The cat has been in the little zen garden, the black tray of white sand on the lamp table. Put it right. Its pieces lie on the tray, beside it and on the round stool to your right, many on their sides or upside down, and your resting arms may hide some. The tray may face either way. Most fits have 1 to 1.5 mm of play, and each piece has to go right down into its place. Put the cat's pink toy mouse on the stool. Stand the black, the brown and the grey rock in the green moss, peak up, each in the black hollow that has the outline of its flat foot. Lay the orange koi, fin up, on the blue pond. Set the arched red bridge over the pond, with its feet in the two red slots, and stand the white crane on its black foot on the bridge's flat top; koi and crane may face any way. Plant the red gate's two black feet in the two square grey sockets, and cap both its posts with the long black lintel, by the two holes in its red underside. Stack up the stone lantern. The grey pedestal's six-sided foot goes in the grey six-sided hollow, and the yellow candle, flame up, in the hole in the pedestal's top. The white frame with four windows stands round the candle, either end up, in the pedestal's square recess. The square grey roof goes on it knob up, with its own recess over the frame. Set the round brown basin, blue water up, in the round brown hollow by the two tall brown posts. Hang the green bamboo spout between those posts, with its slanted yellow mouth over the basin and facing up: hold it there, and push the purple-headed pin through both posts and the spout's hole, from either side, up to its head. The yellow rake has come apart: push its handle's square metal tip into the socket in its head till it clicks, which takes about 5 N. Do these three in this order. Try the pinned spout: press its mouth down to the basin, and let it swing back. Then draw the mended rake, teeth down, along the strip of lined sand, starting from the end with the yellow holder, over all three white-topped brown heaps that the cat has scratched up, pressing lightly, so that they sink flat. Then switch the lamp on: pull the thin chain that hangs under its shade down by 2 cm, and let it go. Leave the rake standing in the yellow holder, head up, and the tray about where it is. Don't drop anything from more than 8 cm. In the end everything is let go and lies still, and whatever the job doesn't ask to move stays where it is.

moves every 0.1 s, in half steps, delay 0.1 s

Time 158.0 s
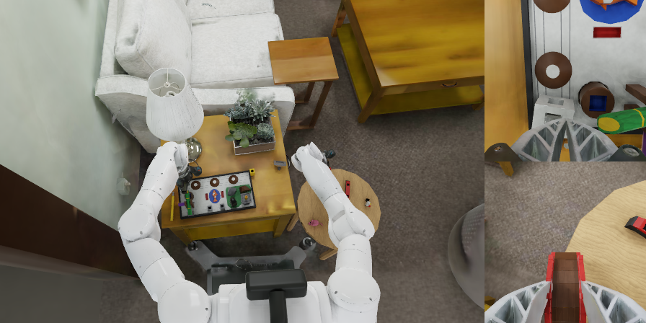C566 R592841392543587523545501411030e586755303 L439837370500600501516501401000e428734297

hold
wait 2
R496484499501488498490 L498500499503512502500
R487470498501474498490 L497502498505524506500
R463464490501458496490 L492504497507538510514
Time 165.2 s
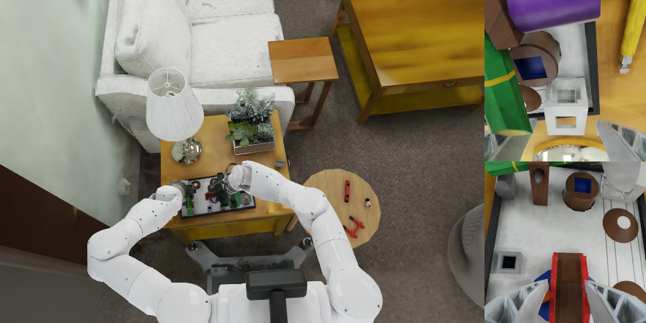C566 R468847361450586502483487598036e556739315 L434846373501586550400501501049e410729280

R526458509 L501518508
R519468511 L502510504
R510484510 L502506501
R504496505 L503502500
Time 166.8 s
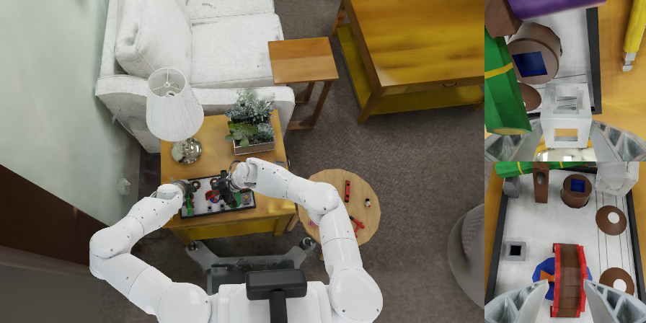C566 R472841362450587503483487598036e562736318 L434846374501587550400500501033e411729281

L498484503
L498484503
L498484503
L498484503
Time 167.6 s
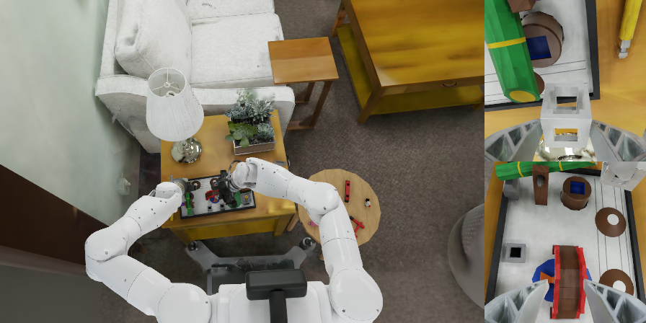C566 R472841362450586503483487598036e562736318 L434841374501587550400500501033e409726280

L498498503
L498498503
L498498503
L498498503
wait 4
R522490497498504499500 L503486500493492492490
R544480495498508499500 L504472498486486485490
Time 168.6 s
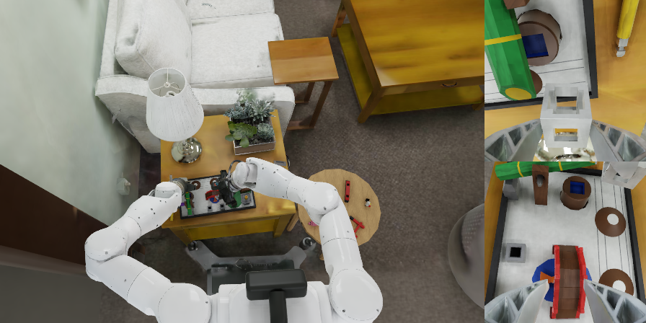C566 R472840361450586503484488598036e564735318 L434841374501587549400502500033e409726280

R581476498500516500500 L508450503482476477490
R610480496499524502500 L512440501477468471490
R631486494497534500494 L530432502475466469490
R638490495497542500494 L543432499475468469490
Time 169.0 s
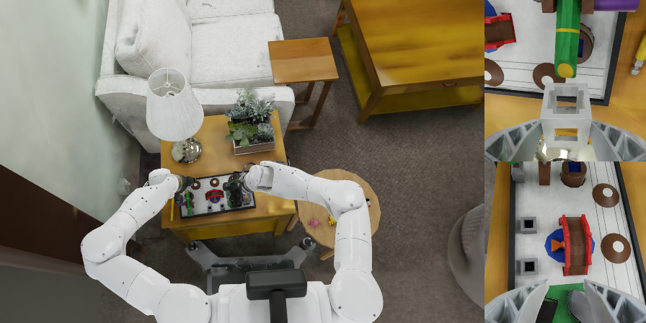C566 R487836360450586508497488599035e582732317 L438832372510593535404518479033e409723280

R637492489496544502494 L564442495476470468490
R638498485494546501500 L568452492475468469490
R638500485494546501500e610510424 L574464487474468471490
R636502483494546501500e600508417 L577468487475470469490
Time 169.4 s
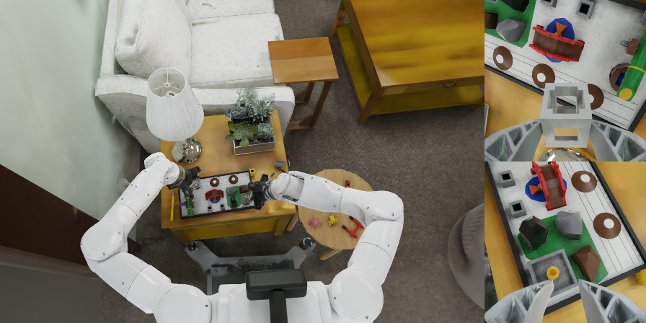C566 R512833358454586522527490596028e605730307 L451822369526594521419533452033e411721283

R640508478494546501494 L579478484474470468490e512518514
R639508476493546500494 L578484485472468470490e513522512
R637504482494546501500 L584496480471468469490
R636504483494546501500 L583500479472468470490
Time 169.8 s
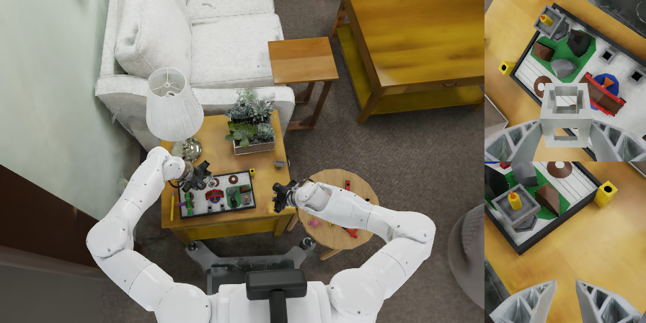C566 R538833356461586533556493583023e622730292 L468817366544589511441538428033e413723286

R639506480494546501500 L579506476472468470490
R637506482494546501500 L581510475472468467490
R637506482496546499500 L581518475471468469490
R635506482496546499500 L581524475471468469490
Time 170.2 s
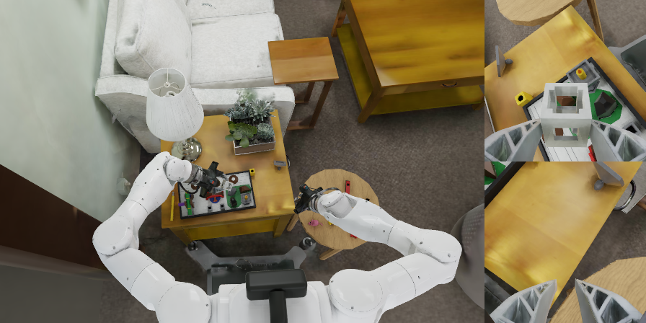C566 R563833353472587541579497561023e631724278 L485816362562578507469532411033e415728287

R633506481496546499500 L575530476471470469490
R636506483496546499500 L564536477471470469490
R635504482496544499500 L546542482469468468490e515558483
R638506485496544499500 L535544483469468468490e515562479
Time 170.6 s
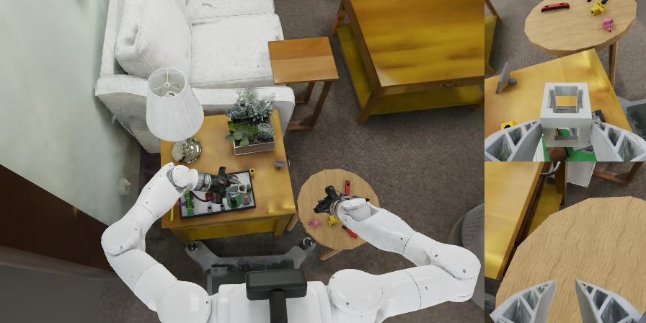C566 R588834350485588545595499533023e636718268 L499820359577563509497518402033e418736286

R635506485496546499500 L521544485475472474490
R635508485496546499500 L511540488480478480490
R632510485497544500500 L505532494488490489490
R632512485496544499500 L502530494
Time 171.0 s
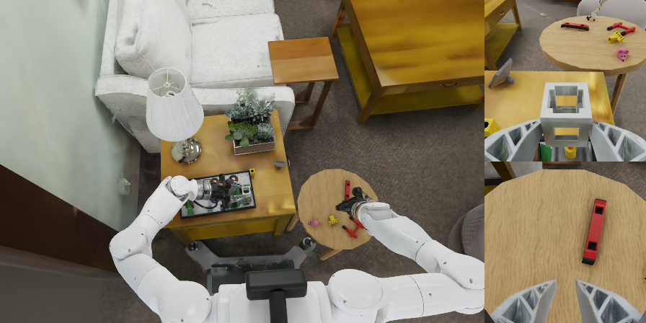C566 R614835348498589545600501501023e638714262 L503827358585551515516501401033e420745284

R613514484496536499500 L502522497
R595514488498528499500 L501520496
R566518491498520499500 L501518496
R549520494498512499500 L504516495
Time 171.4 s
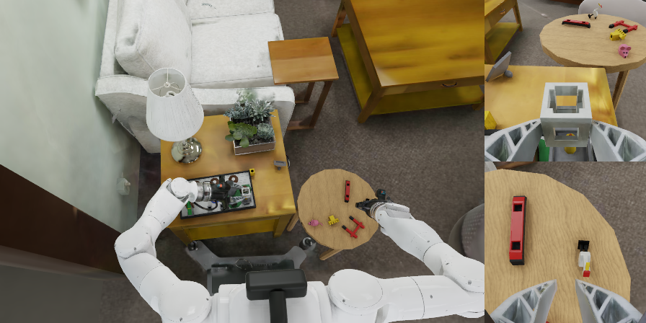C566 R635837346509590543597501477023e638713261 L503831358585550515517500401033e423748285

R520514497 L504510495
R505508496 L503506492
R497504498 L502504494
R498504499 L502504494
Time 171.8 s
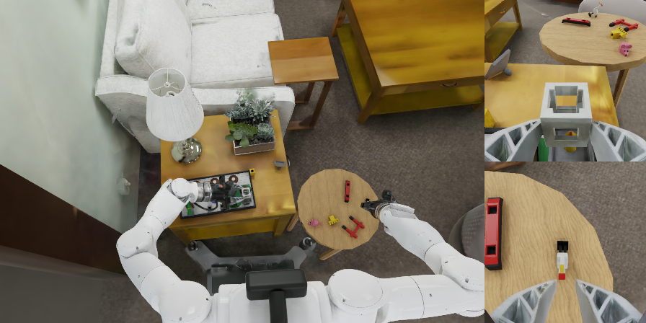C566 R639838346511590542597501474023e638713261 L503832358585550515517500401033e424748285

R498504499 L502504494
R498504499 L502504494
R498504499 L501504496
R498504499 L501502496
R500504497
hold
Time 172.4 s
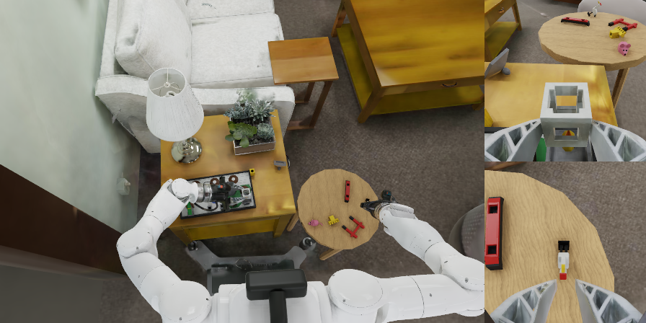C566 R639839346510590542597501474023e638714261 L503833358585550514517500401033e424749285

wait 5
L498504499
L498508499503498500490
L500512500
L500516497
L500512500
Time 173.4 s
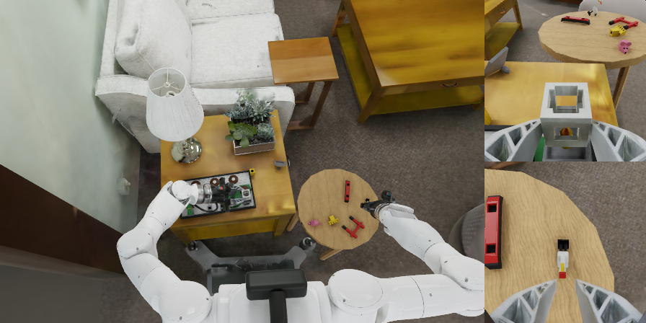C566 R639839346510590542597501474023e638714261 L503835357585550515517501402033e424749284

L504510501
L504512501
L503510500
L503512500
